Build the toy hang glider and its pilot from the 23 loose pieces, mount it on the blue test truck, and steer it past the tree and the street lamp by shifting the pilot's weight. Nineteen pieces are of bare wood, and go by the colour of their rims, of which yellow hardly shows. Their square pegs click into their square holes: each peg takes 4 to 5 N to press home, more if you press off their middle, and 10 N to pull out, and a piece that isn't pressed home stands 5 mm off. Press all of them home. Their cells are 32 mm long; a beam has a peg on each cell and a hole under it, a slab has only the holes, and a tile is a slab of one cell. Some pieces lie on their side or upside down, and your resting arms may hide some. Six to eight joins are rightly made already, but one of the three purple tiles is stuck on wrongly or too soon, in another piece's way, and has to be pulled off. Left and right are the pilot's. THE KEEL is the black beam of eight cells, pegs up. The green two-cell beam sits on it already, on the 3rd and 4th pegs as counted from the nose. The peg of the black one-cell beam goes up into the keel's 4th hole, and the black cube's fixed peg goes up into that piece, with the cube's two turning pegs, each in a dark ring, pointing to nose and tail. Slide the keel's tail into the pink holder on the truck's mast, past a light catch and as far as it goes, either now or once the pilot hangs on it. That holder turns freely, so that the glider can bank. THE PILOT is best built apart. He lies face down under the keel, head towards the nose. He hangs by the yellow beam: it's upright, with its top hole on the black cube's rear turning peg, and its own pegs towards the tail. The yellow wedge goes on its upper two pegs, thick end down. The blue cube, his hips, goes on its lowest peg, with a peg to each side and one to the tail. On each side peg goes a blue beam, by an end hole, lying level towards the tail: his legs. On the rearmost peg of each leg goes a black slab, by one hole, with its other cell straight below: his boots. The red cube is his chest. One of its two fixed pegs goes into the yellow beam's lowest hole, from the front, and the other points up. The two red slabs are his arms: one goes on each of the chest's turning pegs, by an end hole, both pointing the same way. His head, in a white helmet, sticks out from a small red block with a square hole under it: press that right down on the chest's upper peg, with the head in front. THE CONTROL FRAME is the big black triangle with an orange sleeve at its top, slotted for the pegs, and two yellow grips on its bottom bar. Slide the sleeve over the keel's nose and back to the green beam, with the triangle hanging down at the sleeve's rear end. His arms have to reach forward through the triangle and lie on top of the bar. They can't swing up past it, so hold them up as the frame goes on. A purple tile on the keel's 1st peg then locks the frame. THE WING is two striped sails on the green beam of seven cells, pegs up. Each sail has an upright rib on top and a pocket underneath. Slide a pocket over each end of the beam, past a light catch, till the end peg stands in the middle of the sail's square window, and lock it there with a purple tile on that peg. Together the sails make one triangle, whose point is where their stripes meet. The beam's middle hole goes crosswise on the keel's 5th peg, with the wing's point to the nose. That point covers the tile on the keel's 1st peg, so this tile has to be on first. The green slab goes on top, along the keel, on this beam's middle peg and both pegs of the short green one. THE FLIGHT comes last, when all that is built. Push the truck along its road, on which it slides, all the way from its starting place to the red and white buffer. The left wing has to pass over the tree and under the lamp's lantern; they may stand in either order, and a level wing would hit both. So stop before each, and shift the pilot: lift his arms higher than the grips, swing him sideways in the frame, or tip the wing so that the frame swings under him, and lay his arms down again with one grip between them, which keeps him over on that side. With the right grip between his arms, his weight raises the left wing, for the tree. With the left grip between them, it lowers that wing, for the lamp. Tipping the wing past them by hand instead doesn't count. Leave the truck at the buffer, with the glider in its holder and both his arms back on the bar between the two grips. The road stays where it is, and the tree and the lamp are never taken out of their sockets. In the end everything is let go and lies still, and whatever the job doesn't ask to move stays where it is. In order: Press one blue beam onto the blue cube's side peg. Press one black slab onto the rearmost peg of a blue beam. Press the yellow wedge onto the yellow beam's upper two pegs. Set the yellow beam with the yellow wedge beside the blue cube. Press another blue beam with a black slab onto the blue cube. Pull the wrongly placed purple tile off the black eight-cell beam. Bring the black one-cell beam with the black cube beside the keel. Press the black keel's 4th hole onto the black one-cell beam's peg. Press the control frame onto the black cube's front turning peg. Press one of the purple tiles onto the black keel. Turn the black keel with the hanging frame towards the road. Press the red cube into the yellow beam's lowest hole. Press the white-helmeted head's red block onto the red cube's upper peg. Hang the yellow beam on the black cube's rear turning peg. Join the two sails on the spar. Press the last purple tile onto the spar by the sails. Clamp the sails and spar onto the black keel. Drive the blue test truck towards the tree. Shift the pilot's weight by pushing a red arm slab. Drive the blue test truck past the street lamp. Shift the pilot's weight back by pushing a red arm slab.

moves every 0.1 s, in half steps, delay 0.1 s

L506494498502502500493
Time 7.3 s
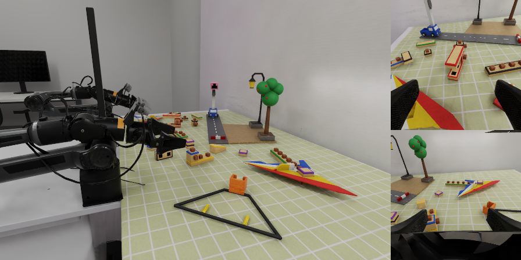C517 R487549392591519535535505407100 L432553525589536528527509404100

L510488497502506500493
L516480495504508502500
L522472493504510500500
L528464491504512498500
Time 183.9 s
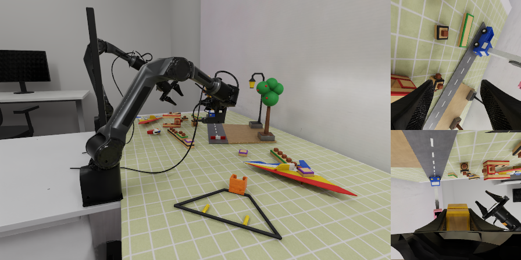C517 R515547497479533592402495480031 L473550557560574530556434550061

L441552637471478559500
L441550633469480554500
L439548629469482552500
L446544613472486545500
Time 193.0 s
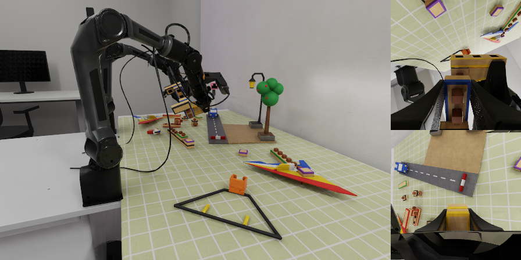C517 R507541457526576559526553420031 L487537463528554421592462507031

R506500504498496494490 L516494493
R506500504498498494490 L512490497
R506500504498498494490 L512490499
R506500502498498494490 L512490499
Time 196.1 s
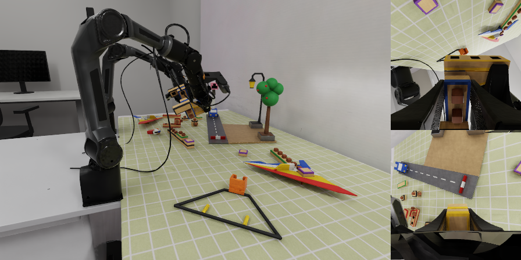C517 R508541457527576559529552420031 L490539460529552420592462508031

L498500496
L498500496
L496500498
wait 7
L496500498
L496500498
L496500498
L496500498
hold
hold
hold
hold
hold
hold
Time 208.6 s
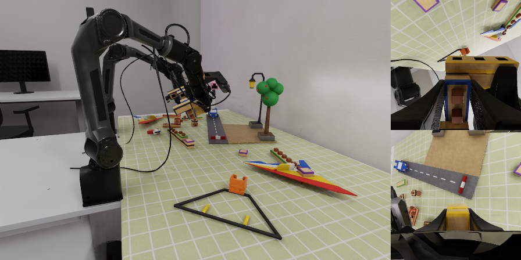C517 R508541457527576559531551420031 L490540457528552420592461507031

R486450537526510507490 L482528467500508508490
R482444541528510507490 L480532467499508510490
R482444541528510507490 L480532467499508510490
R482446541528510507490 L480532469499508510490
R482446541528510507490 L480532469499508510490
R482446541528510507490 L480530469499508510490
R486462529518506505490 L485520479500506508490
R489476519512504505490 L491512488500504506490
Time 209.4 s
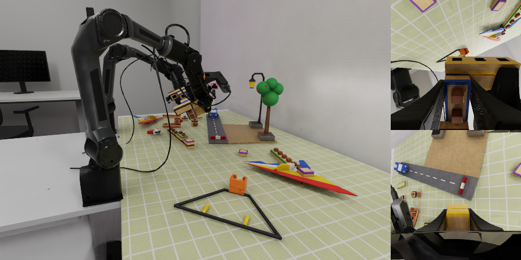C517 R509541457528576559530551420031 L491541456529552420592461508031

R491482516510504505490 L492508492500502504490
R493490510506502504490 L494504496500500504490
R494496504504502502490 L496500498500500502490
R496500500500500502490 L498498502
R496504498 L498494504498498500490
R496508494498498502490 L500492506
R496510494 L500492506
R497514490494498502490 L500490508
R497518488492496502490 L500488508498498498490
R497520486492496502490 L501486510
R497520488492496504490 L501486510
R497520488492496502490 L501486510
R497518488492496502490 L501486510
R497518488492496504490 L501486510
R497518488492496504490 L501486510
R497520488492496502490 L502488508
R495522486492496504490 L500490508
R495522486492498504490 L500492506
R495522486492496504490 L500492506
R497522486492496504490 L500492506
R497522486492496504490 L500492506
R497522486492496502490 L500492506
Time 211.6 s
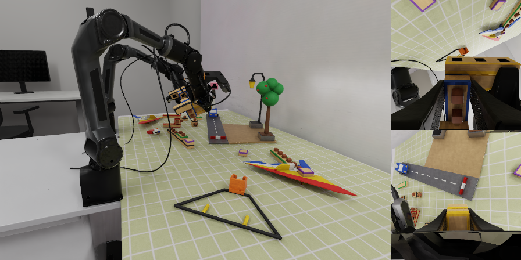C517 R509541457528575559530552420031 L491540456529551419592461508031

R495522486492498502490 L500492504
R495524484490498503490 L500494504
R495526484490496503490 L500496504
R495526484490496503490 L500496502
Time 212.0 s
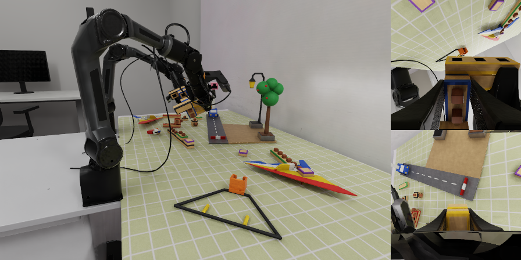C517 R509540458529575560530552420031 L491540457530551420591460508031

R495526484490496503490 L500496502
R495526484490496503490 L500496502
R495526482490496503490
R495526484490496503490 L500496502
R497520486492496502490
R497516490494498502490 L500498500
R498512492496498502490
R499512490
R498510492496498502490 L500502498
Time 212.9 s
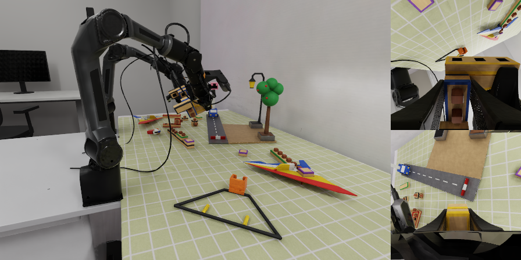C517 R509540458529575560530553420031 L491539457530551420591459508031

R500506496498500500490 L502504496
R500506496 L502504496
R498508494 L500504496500500502517
R498508494 L500504496500500502517
R498508494 L500504496500500502514
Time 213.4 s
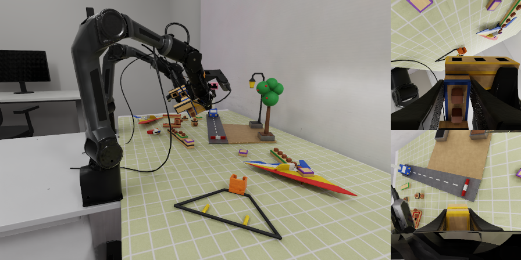C517 R509539458529574560530553421031 L492539458531551420591459509039

R498508494 L499510490
R498508494 L497514488
R498508494 L497514488
R498508496 L497516488
R498508496 L497516488
R498508494 L497516490
R498506494 L497516490
R498508496 L497516488
R498508496 L497516488
R498506496 L497516488
R498508494 L497516490
R498508496 L497516490
R498508496 L496514492
R498508496 L498516492
R498506496 L498516492
R498508496 L496514492
R498506496 L496514492
R498506496 L498516492
R498506496 L496516492
R498506496 L496514492
R498506496 L498516492
R498506496 L496516492
R498504496 L496514492
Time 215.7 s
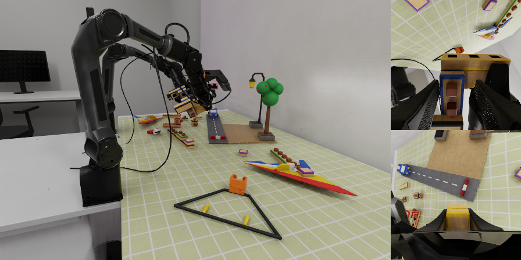C517 R509540458529575560531552420031 L492537459532550420590459511047

R498504498 L496516492
L498516492
L498516492
L496514492
L496516492
L498514492
L496514492
L498514492
L498514492
L496514492
L496514492
L498514492
L498514492
L496514492
L498514492
L498514492
L498514492
L498514492
L498514492
L498512494
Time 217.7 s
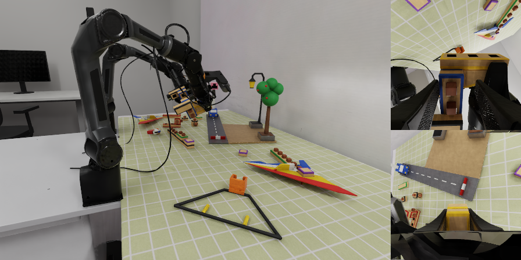C517 R509541458529575559530552420031 L492538458532550420591459510047

R502496500 L498510496
R502496500 L498506498
R502496500 L500506500
R502496500 L500506500
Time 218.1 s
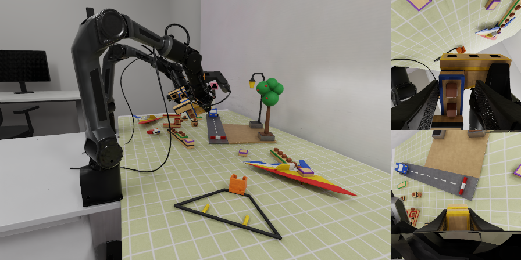C517 R509541457528576559530551420031 L492538458531551419591460510047

R502496500 L493490524
R502496500 L486474545
R504496500 L477490557507494512514
R502496500 L475508561513486523514
R504506470492496496490 L476550545520478539507
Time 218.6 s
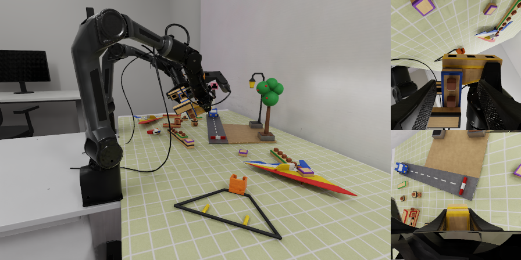C517 R509541457529576559530551420031 L491537463531553421592462511057

R505514440485492489490 L476584533525470549500
R503522406475486485490 L480608529529464554500
R502526388469480480490 L485620527533458552500
R502528380467478480490 L487624525534460546500
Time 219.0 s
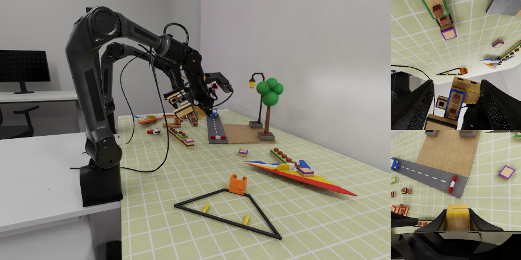C517 R509543447530579554536543417031 L487547469527570433596484522060

R502528378465478482490 L489620521532460540500
R502528376465480484490 L493606514525470529500
R500528376465482486490 L496592506519476521500
R501528374466482490490 L496562504511488511500
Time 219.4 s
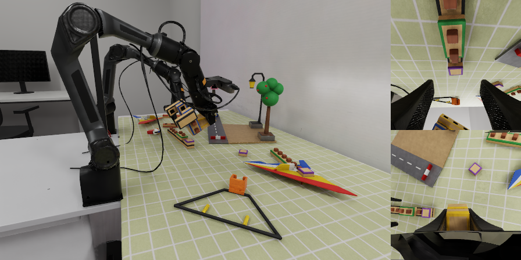C517 R510548427532585542549523416031 L486564471523584450592498539060

R501530374466482492490 L496536504508494506500
R499530374466484496490 L494518506504498504500
R498530376466484498490 L494514506
R498530376468486502490 L494512506
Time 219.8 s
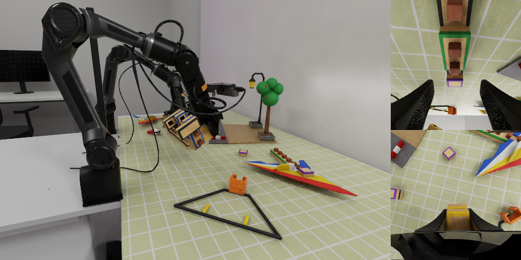C517 R511552406533590529556506418031 L486569470522586454590500543060

R499530374468486504490 L494512506
R497530374472488509490 L494512504
R497532374471486513490 L494512504
R494534376475486517490 L494512506
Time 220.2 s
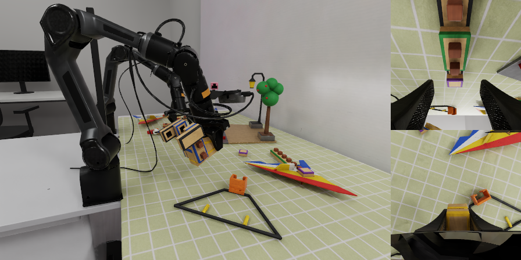C517 R511556385531594516561493421031 L486569470522586454590500543060

R496534376477484519490 L494512506
R500528376481484519490 L494512504
R501528374483482521490 L494512506
R498528376487480521490 L494512506
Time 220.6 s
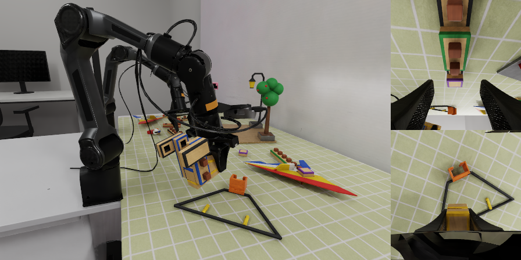C517 R511561364521598507567491427031 L486569470522586454590500543060

R498528376489478521490 L494512504
R498526376491476520490 L494512506
R496526376493474518490 L494512506
R496526378495472518490 L494512504
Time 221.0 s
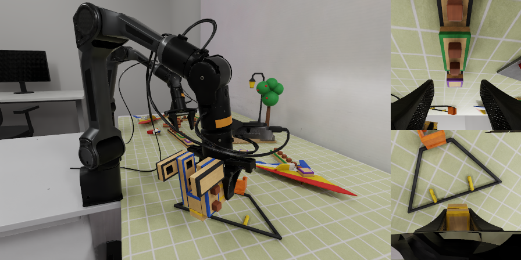C517 R512565343511599502576493435031 L486569470522586454590500543060

R496528378495470518490 L494512506
R496530384495468514490 L494512506
R496534388497468512490 L494512506
R494542418497474510490 L494512506
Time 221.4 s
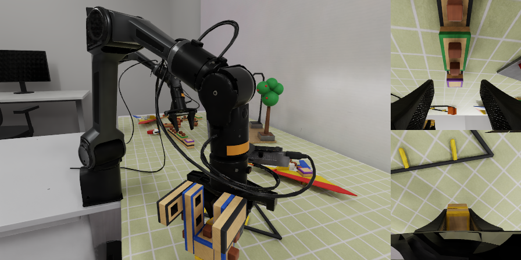C517 R512570323504600500585497448031 L486569470522586454590500543060

R495550444498482508490 L494512506
R497546474500490504490 L494512504
R503540486 L496508504
R504534492 L498504502
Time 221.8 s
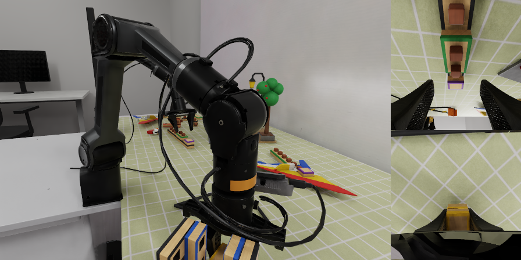C517 R511577314500600501590501456031 L486570471521586454590500543060

R504534498
R500526502
R500518502
R500510504
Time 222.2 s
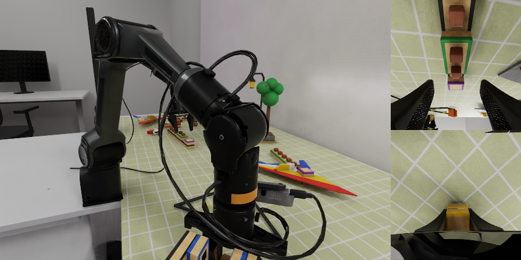C517 R511581314500600500590500456031 L486570471521586454590500543060

R500508504
R500508504
R500508504
R500508504
R500508504
R500508504
R500506502
R500504502
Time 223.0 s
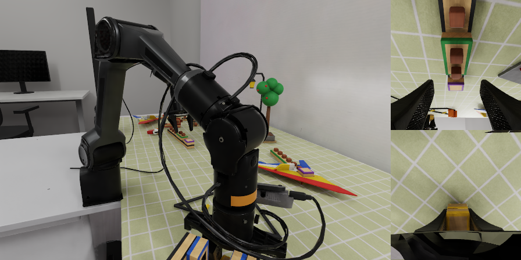C517 R511582314500600500590500456031 L486570471521587455590500543060

hold
hold
R500500502500500500518
R500500502500500500518
R500500500500500500515
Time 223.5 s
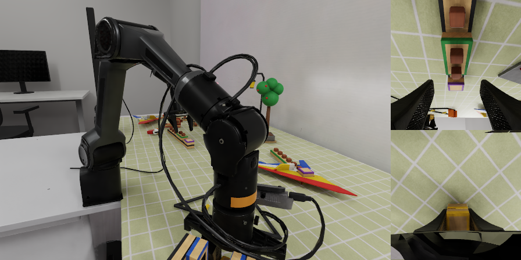C517 R511582314500600500590500456040 L486570471521587455590500543060

hold
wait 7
L498490508
L495478516
L495484510
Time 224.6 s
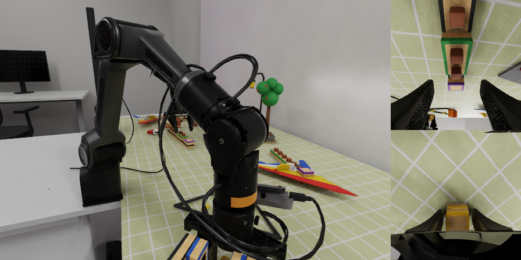C517 R511582314500600500590500456048 L486570471521587455590500543060

L500490504
L500500498
L500504494
L502508492
L500508494
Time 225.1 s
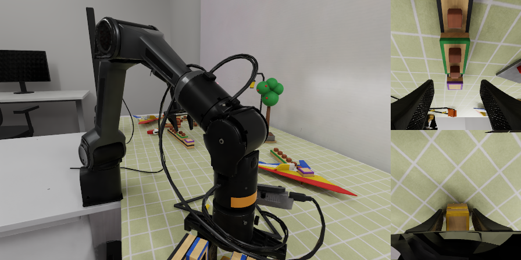C517 R511582314500600500590500456048 L486569472522587455590499543060

L500504496
hold
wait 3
L502506494
L504510492
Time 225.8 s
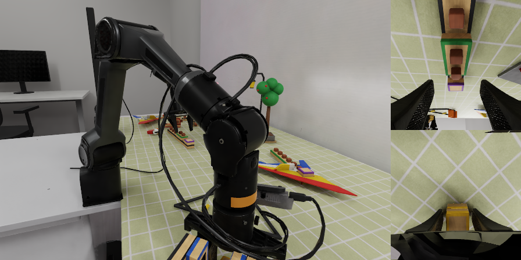C517 R511582314500600500590500456048 L486570471521587455590500543060

L504514492
L505516490
L505516490
L504516492
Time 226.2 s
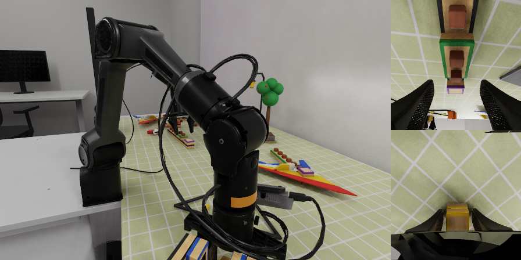C517 R511582314500600500590500456048 L486572470521587455590501543060

L504514492
L504514492
L505516490
L505516490
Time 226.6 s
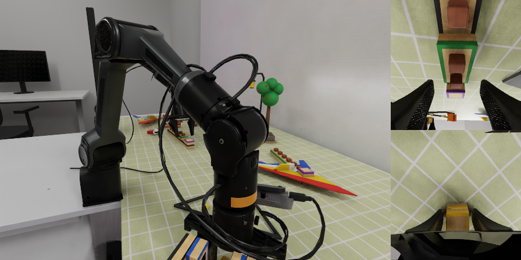C517 R511582314500600500590500456048 L487575469521587455590501543060

L505514490
L505514490
L507514490
L507514488
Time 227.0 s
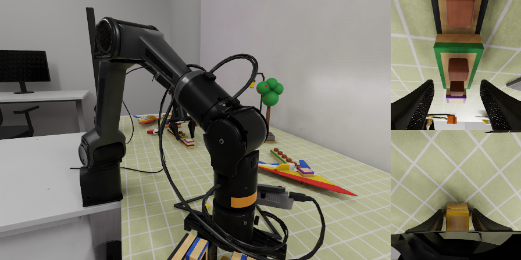C517 R511582314500600500590500456048 L487578467521587455590501543060

L507514488
L507512488
L509508490
L508504494498500498460
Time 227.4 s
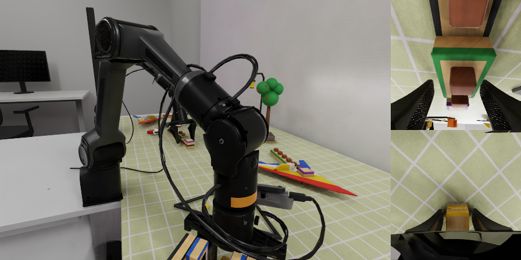C517 R511582314500600500590500456048 L487580466520587455590501543060

L506500496498500498460
L506496498500500498460
L506496498500500498469
L506496498500500498469
